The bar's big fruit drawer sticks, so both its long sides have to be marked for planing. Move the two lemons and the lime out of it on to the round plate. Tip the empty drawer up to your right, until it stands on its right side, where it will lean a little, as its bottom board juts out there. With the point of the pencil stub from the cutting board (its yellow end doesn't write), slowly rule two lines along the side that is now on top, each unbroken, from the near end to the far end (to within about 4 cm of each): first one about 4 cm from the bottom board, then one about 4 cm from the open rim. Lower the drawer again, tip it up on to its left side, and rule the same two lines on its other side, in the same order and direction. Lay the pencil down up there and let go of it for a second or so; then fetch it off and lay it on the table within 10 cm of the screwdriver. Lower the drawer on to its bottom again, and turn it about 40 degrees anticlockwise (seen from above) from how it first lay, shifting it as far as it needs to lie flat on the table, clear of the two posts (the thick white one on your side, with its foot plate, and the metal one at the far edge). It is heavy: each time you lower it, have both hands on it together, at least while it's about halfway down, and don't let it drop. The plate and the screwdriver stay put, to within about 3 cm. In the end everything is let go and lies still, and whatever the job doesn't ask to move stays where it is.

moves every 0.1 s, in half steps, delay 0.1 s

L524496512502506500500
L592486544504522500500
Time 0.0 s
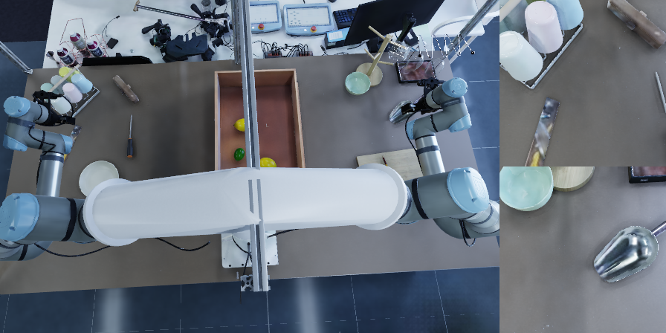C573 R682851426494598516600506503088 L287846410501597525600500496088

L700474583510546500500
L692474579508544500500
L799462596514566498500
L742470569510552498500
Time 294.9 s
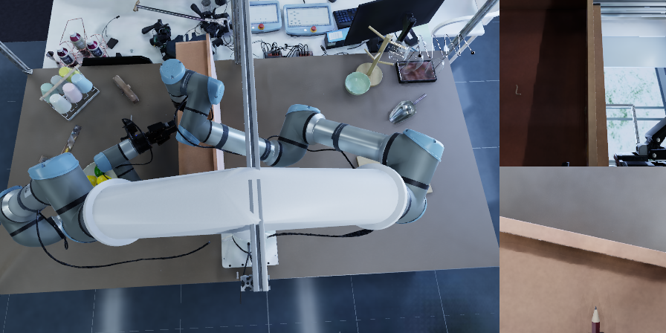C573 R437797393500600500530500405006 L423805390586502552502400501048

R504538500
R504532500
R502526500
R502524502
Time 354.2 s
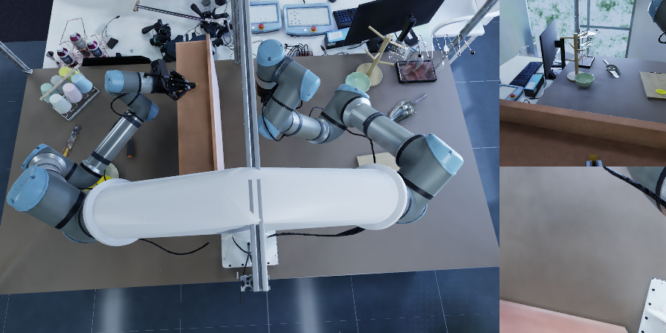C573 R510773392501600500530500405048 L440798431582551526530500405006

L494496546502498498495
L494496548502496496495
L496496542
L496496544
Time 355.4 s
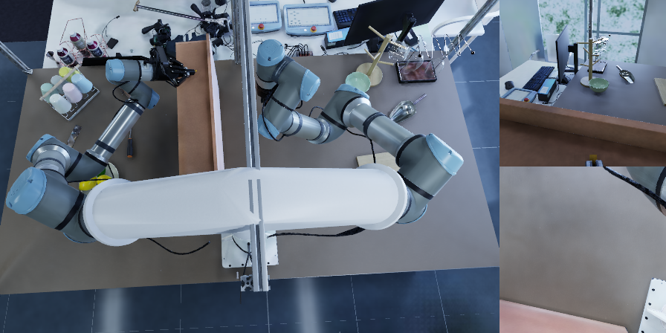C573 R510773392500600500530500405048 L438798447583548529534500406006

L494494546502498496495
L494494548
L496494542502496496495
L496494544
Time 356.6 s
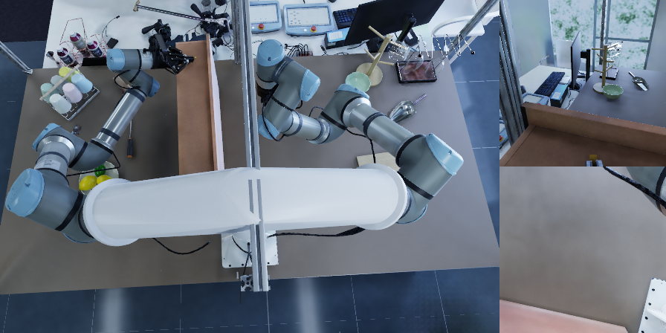C573 R510773392500600500530500405048 L437798462583545533537500407006

L496494544
L496494546502496496495
L496494542
L496494544
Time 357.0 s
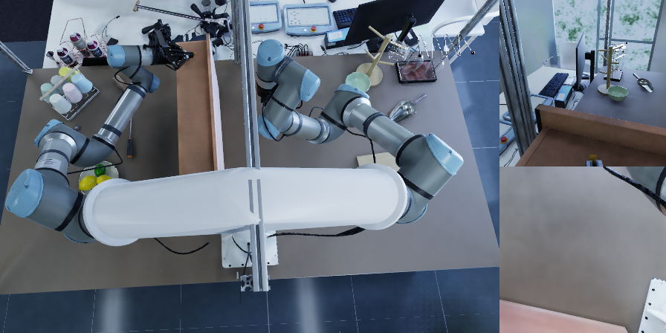C573 R510773392500600500530500405048 L436798468583544534538500408006

L494494544
L494494548502498496495
L496494544
L496496544502496496495
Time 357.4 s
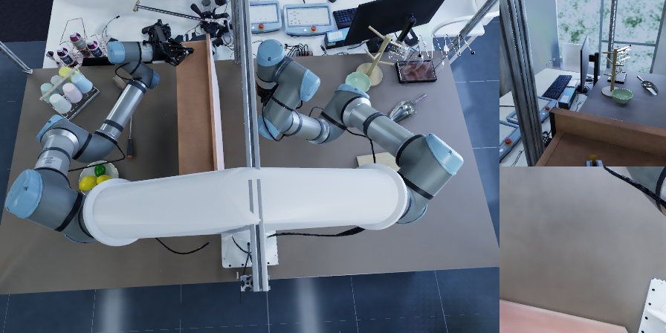C573 R510773392500600500530500405048 L435798473583543535539500408006

L496494544
L494494546
L494494542
L494494544502496498495
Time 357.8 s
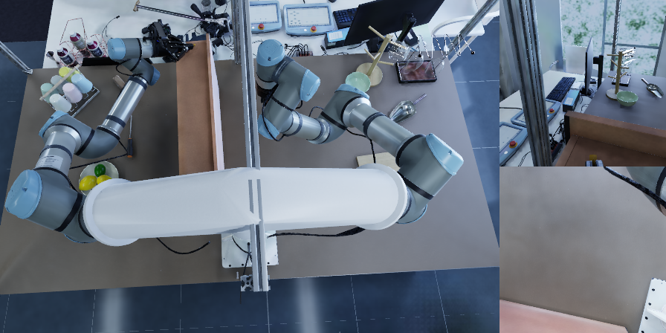C573 R510773392500600500530500405048 L435798478583542536540500408006

L496494544
L496494548502496496495
L496494544
L496494544
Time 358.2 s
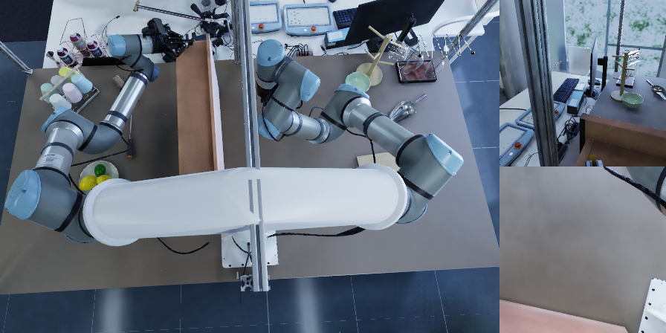C573 R510773392500600500530500405048 L434798484583541537541500409006

L494494544502498496495
L494494544
L494494542502496498495
L496482532
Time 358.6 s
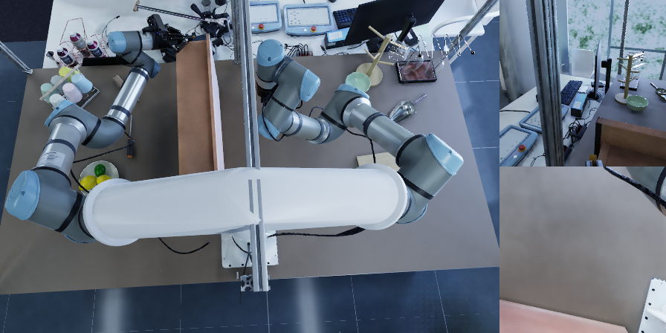C573 R510773392500600500530500405048 L434798488583540538542500409006

L498470522
L498460512
L500456506
L500452502
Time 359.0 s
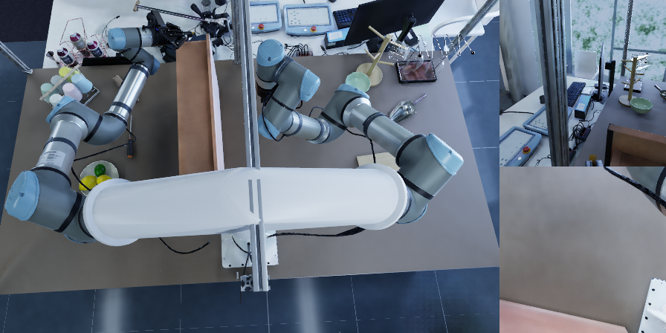C573 R510773392500600500530500405048 L433796491583540539543500410006

L500448500
L500446500
L500448500
L500460500
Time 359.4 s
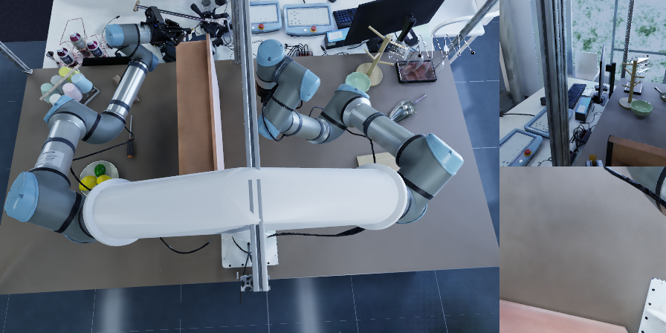C573 R510773392500600500530500405048 L433790492583540540543500410006

L502470500
L502480500
L502486500
L500490500
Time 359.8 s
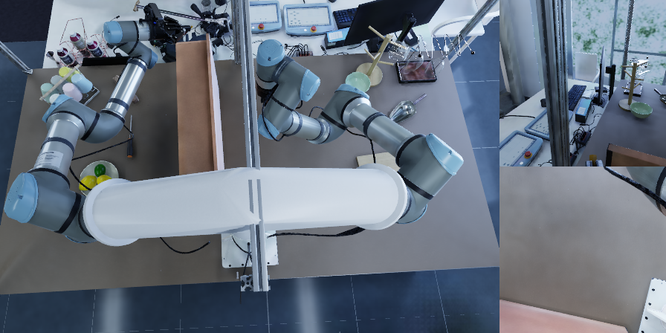C573 R510773392500600500530500405048 L433788492583540540543500410006

L500492500
L500494500
L500496500
hold
